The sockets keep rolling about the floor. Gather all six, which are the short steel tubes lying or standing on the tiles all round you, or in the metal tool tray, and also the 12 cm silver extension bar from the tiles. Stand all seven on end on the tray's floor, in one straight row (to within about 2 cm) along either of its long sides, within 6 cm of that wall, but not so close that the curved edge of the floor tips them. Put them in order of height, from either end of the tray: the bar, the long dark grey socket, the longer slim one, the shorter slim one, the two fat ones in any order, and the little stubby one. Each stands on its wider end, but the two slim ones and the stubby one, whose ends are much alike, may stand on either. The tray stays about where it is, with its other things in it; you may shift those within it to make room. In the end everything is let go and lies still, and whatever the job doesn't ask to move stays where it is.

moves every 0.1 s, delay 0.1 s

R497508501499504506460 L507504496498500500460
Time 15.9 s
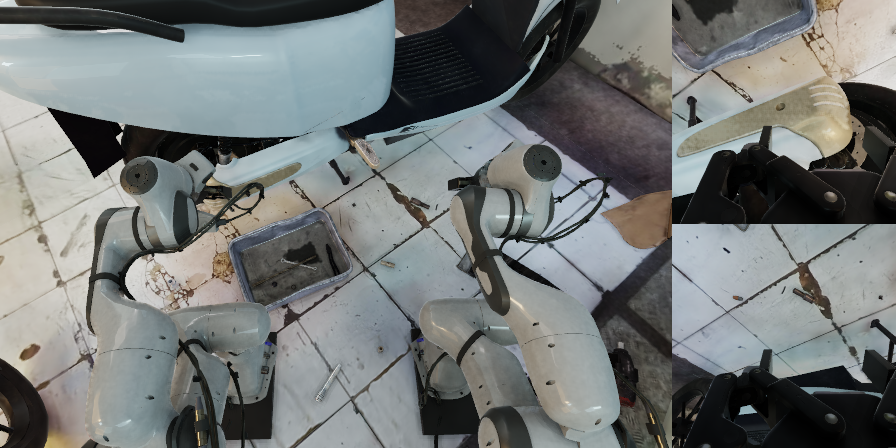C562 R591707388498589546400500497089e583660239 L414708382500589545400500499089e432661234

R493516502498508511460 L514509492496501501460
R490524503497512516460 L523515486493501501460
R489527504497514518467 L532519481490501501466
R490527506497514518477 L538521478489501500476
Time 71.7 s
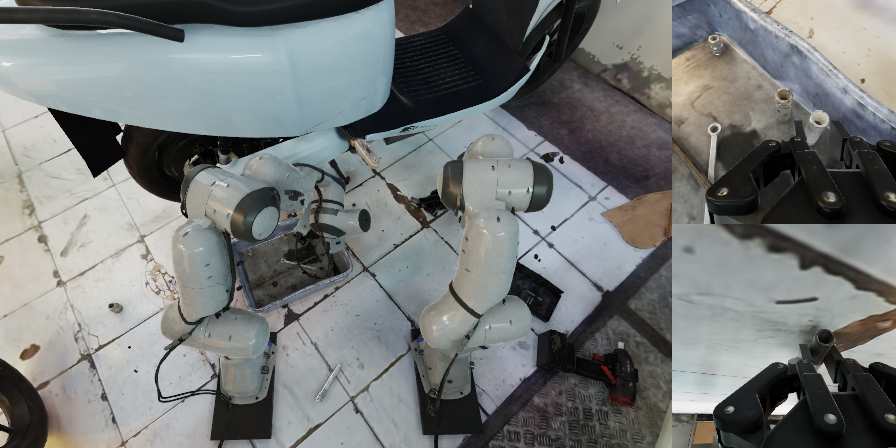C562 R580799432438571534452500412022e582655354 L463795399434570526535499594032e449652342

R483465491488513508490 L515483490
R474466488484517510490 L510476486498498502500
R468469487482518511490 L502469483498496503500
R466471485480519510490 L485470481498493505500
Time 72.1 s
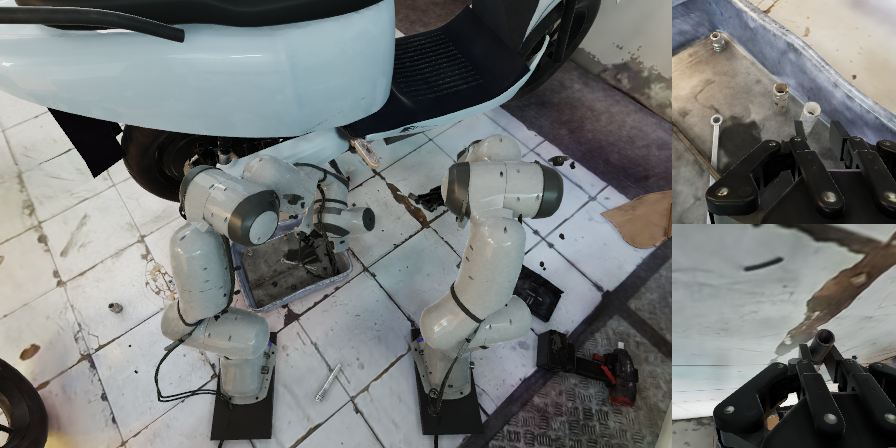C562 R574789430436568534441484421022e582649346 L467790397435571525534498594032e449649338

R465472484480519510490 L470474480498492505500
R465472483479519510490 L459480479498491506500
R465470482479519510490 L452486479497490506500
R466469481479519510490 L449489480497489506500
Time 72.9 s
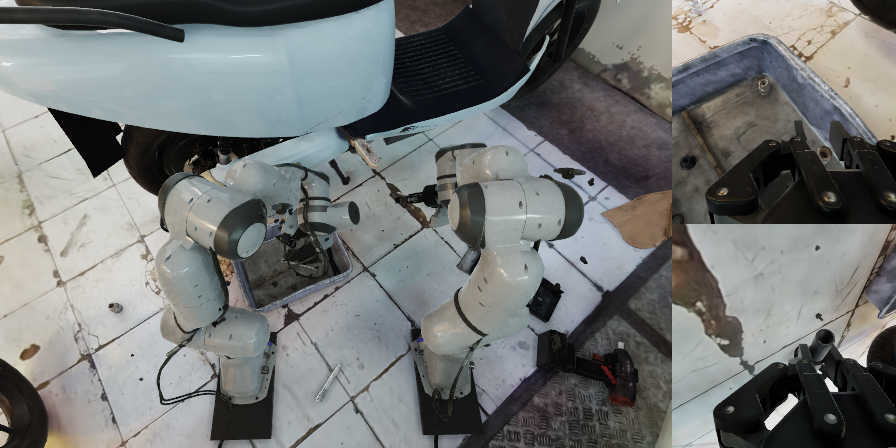C562 R552774419433568531426445461022e580639327 L445782390426566514518500598032e444643330

R462473480479519508490 L453490479499490505500
R461476481479519508490 L454491478499490505500
R461478482479520508490 L454492477500490505500
R460481482479520507490 L455493476500490504500
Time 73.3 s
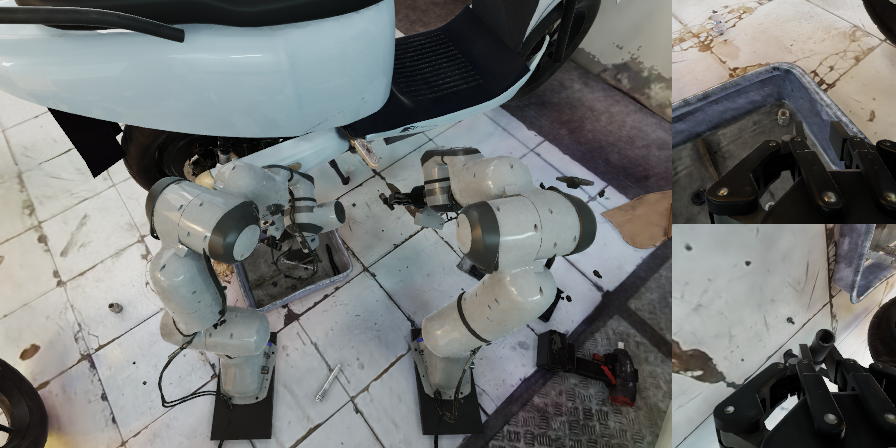C562 R542768413433568529426434483022e580636318 L434781386423563508511500599032e441641327

R459483484479521507490 L455493476501490504500
R456485485479521507490 L455494476501491503500
R455487486479522508490 L456495476502492503500
R454489487479522508490 L457496477502493502500
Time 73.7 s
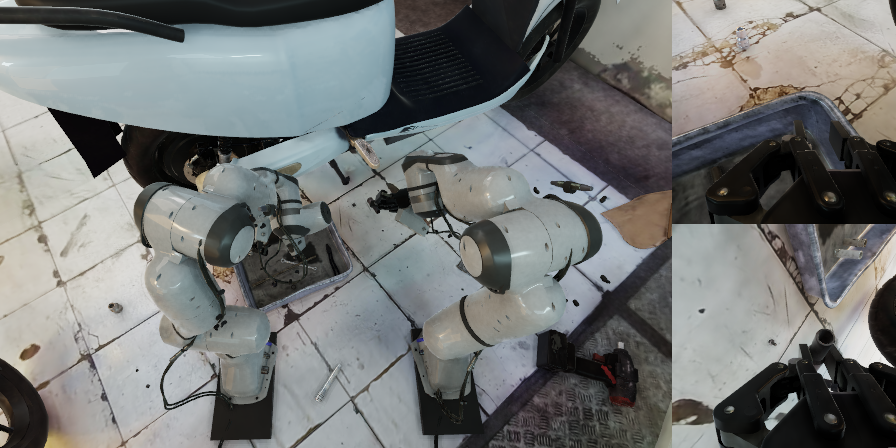C562 R530764407433570526430429510022e580635311 L421780379420560501501500600032e439639323

R454491488479523507490 L458498477502494501500
R455494489479523507490 L458499477502494500500
R455495490479523507490 L458501477503494500500
R456497492479523508490 L458503477503494499500
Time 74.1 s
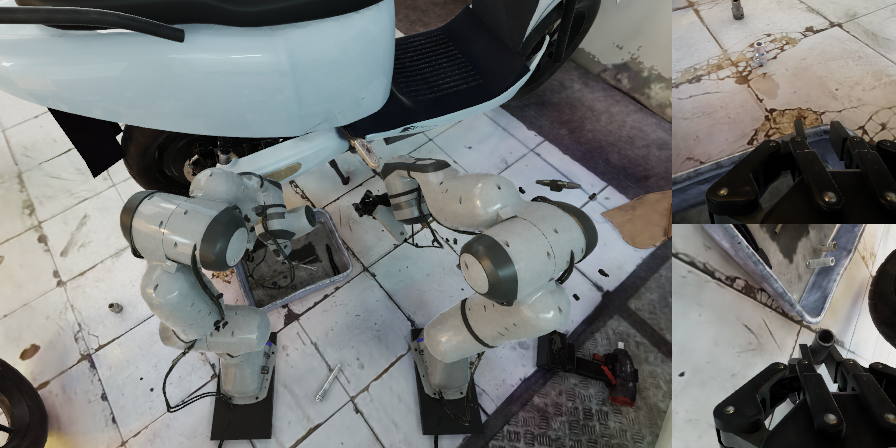C562 R515763401434571524440431541022e578634308 L407779372419559496493498600032e436638319

R457499495479523508490 L458505477502495499500
R457501498480523508490 L459508477502495498500
R458505501480523507490 L459509477502494497500
R459511503479523507490 L460512478502494496500
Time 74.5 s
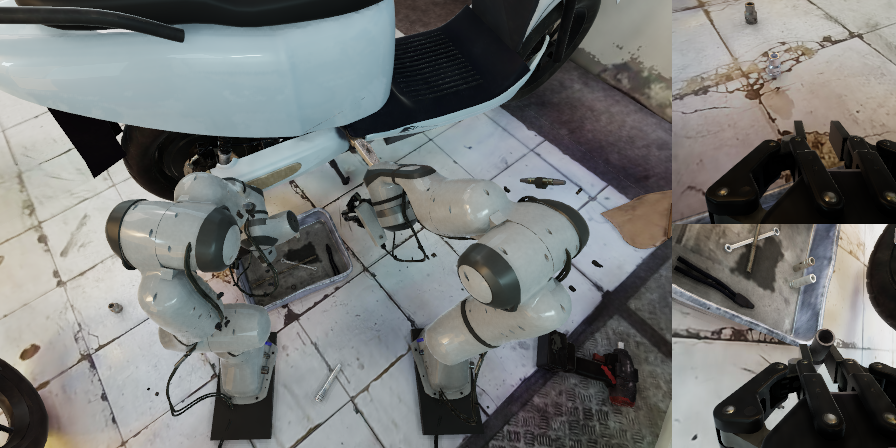C562 R504762396434571523455438564022e575635308 L395782366420560493487496599032e432637317

R460516504478523507490 L461513479501494496500
R462520506478523508490 L460514480501493495500
R463523507479523508490 L460513480501492495500
R464526509479523507490 L459509482500491494500
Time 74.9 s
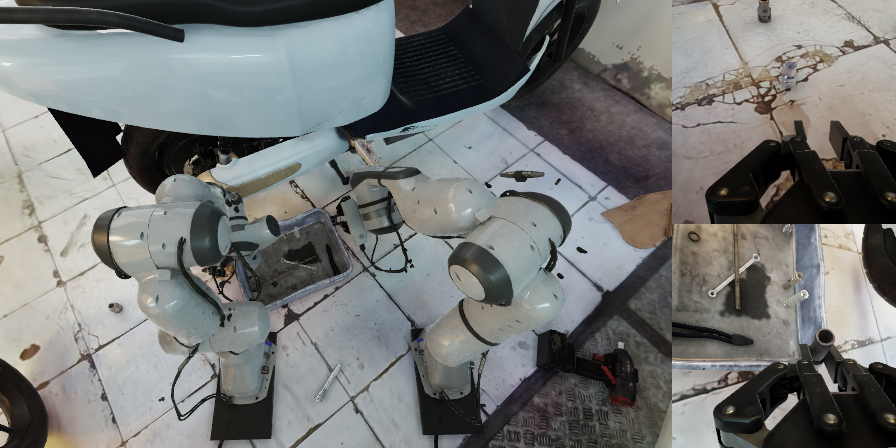C562 R496765394433571522472448581022e571636311 L385785360423563489482495598032e428637316

R465527510479523507490 L458505484499489493500
R465527512479524507490 L458500488497488493500
R465527513479524507490 L458495494496487492500
R465527515479524507490 L468495500497491494500
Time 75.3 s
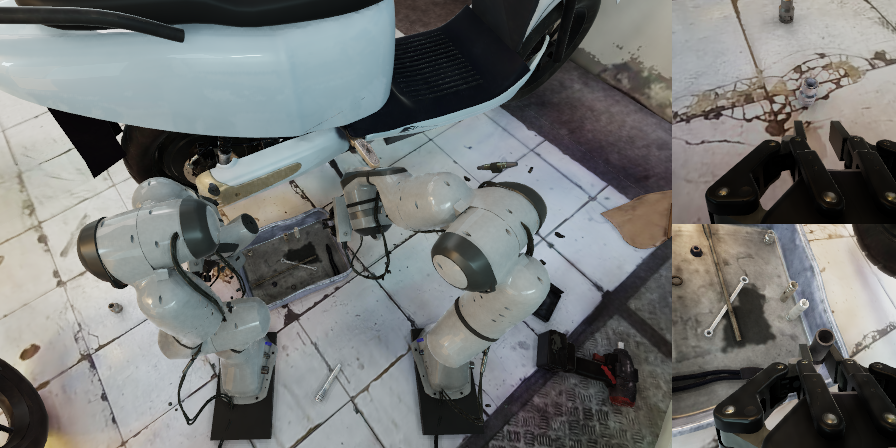C562 R488771393433571522495466594022e564638319 L372787354430569479469497595032e423636315

R464527516479524507490 L480498501497494496500
R464527519480524507490 L492500501498497498500
R466526521481523507490 L498502500497499498500
R472522519485519505490 L499502500497499499500
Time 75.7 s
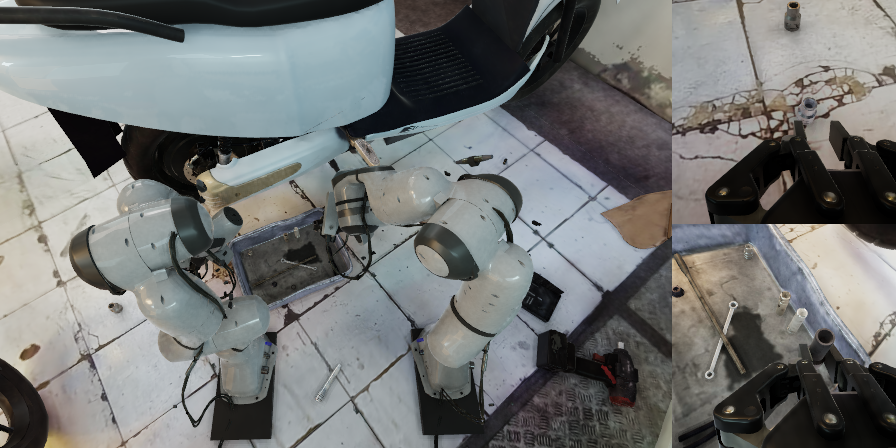C562 R481776395432570523514482597022e559642324 L367786354433570476464498593032e422636314

R476522518488515503490 L499502500497499499500
R479521516491512502490 L499501500497499499500
R481520514493510502490 L499501500497499499500
R482519512494509502490 L498501500
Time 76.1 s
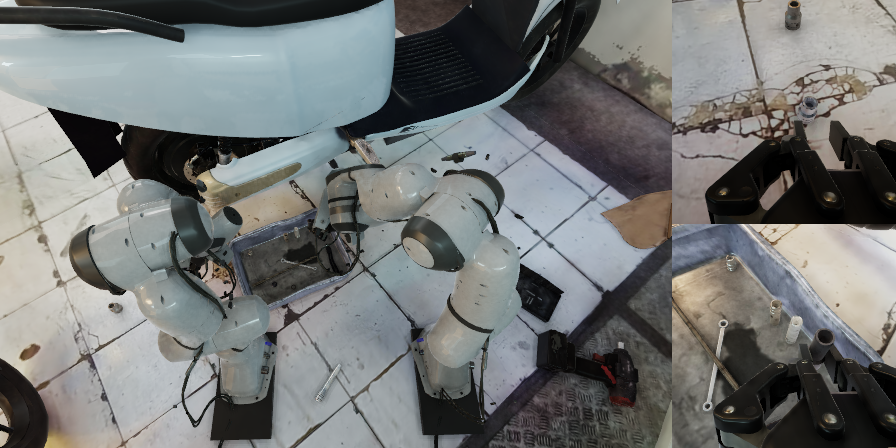C562 R476781398433570524526492596022e554645330 L368786354434571476464498593032e422636314

R484517510494508501490 L498501500
R485516510494507501490 L498502500
R485515510495507501490 L498502499
R486514509495507501490 L498501499
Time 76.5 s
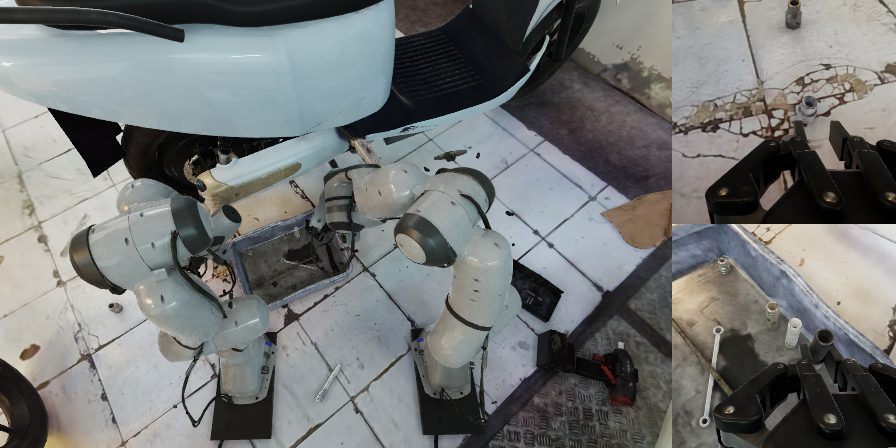C562 R473784400433570524530496595022e552648333 L367786355435571475464500593032e421637314

R487513508495506501490
R489511507496505500490
R490509507497505500490
R491508506497505500490
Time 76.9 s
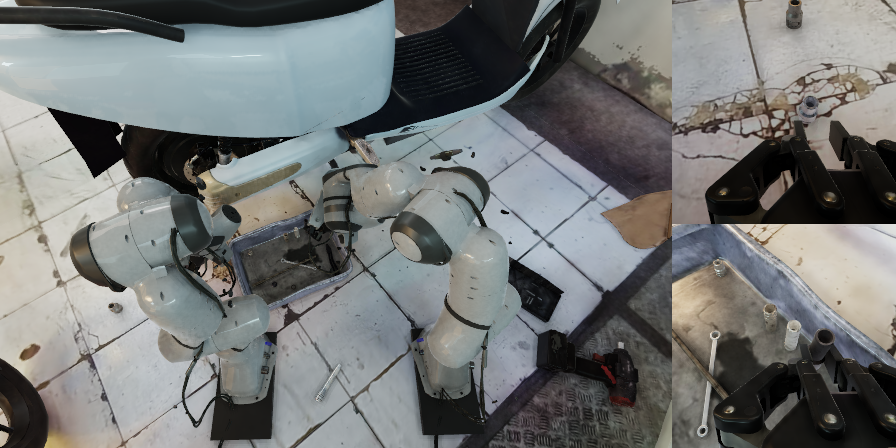C562 R472786400433570525532498595022e550649334 L367786354434571474464501593032e421637315

R491507505497504500490
R492507505497504500490
R492507505497504500490
R493506504498503500490
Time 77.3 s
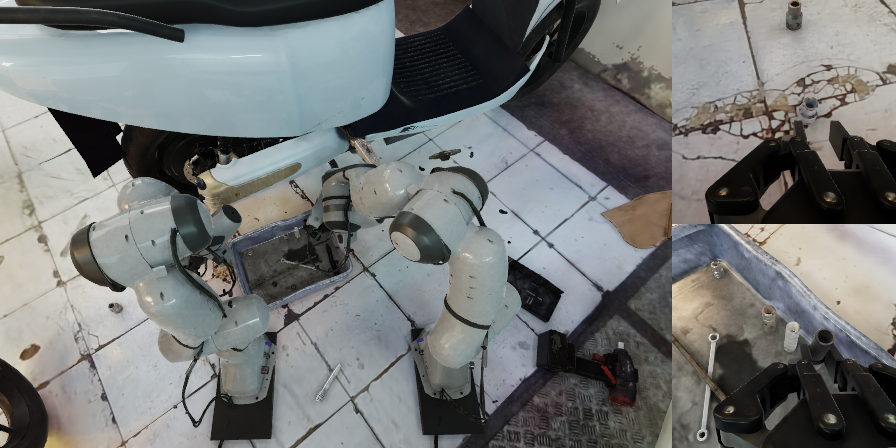C562 R471786401433570525534499594022e550650335 L367786354434571474464501593032e421637315

R495505503
R498503502
R500501502
R501499502
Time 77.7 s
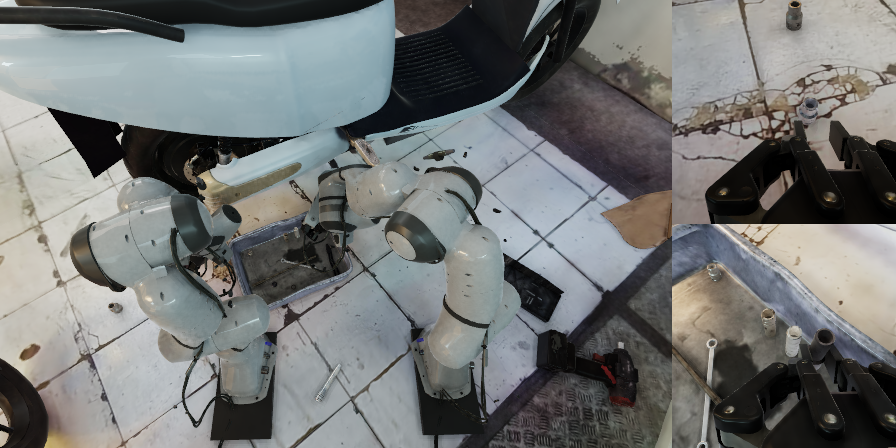C562 R470788401434571525535500594022e548651336 L367786354434571474464501593032e421637315

R502498501
R502498500
R501498499
R501498499
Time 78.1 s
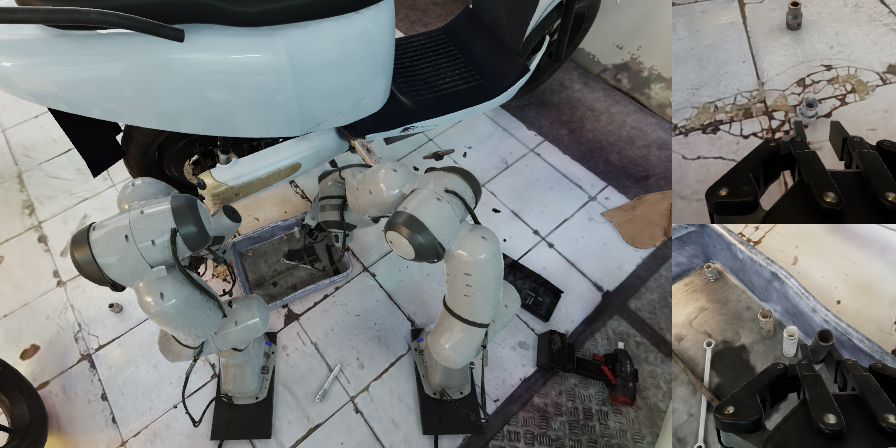C562 R470788402434571525536500593022e548651336 L367786354434571474464501593032e421637315

R500498498
R500498499
R501498499
R501498499
R501498499
R501498499
R501498499
R501498499
R501498499
R501499498
R501500498
hold
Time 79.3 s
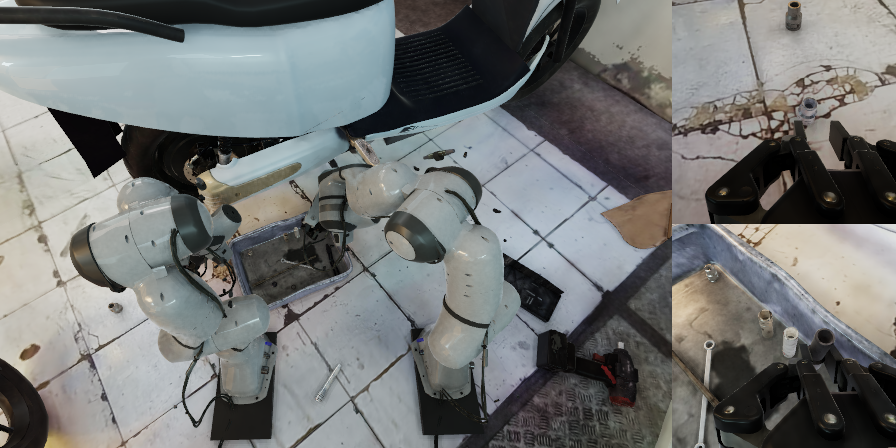C562 R470787402434570525536500593022e548651335 L367786355434571474464500593032e421637315

hold
hold
hold
hold
L495505498500500500518
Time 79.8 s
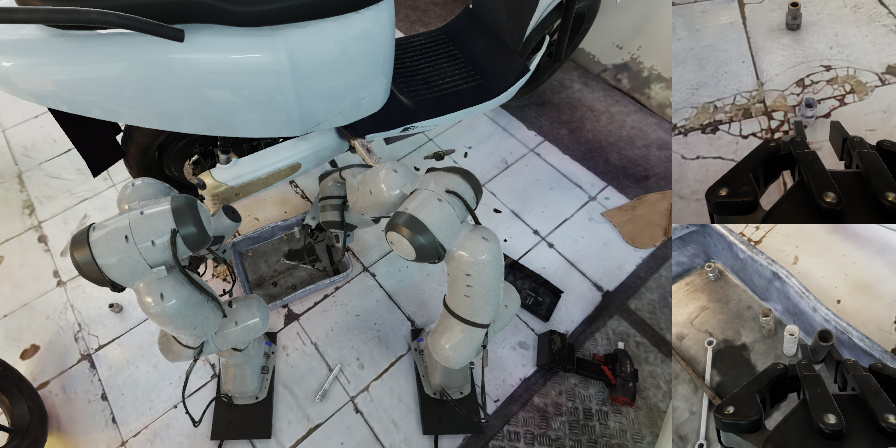C562 R470788401434571525536500593022e548651335 L367786354434571474464500593032e421637315

L489510497500500500518
R499504501 L483515496500500500515
R499508501 L478520495500500499505
R499512501 L477524495
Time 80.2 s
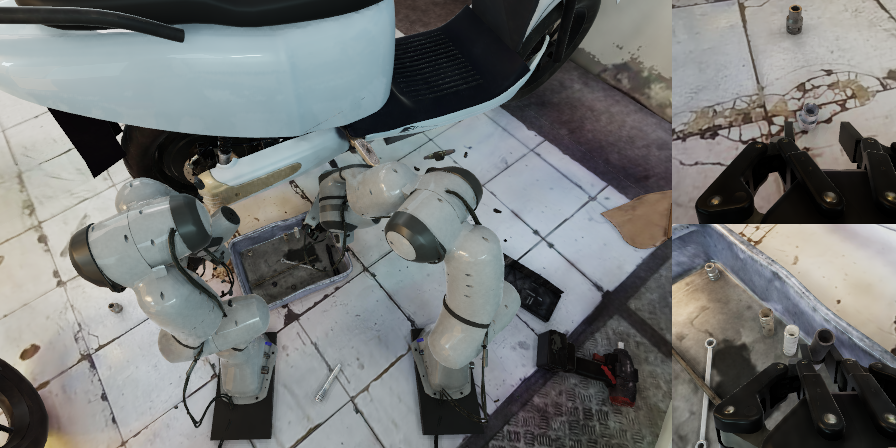C562 R470788401434571525536500593022e548651335 L365786353433570474463500593050e420637316

R498515501 L479526498
R498515502 L484523502
R498516502 L487523505
R497515503 L490523506
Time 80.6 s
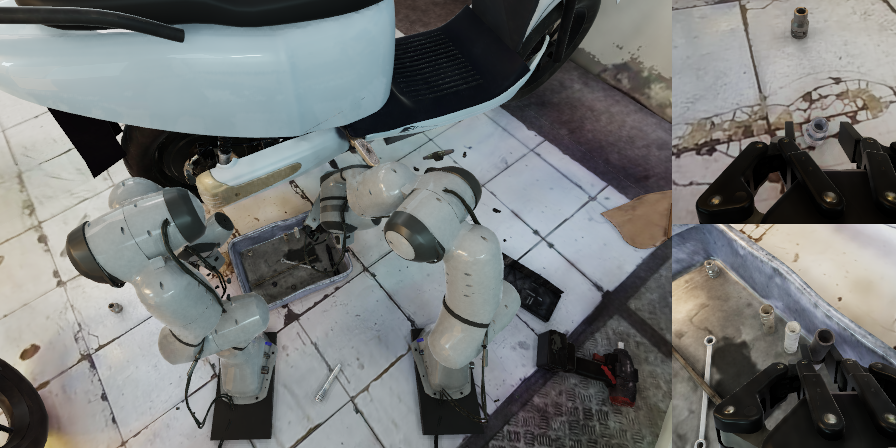C562 R471789401434571526536500593022e548651336 L359790350433569473463500593049e417638319

R497514503 L491523506
R496512504 L492520506
R496512504 L492520505
R496512505 L492519505
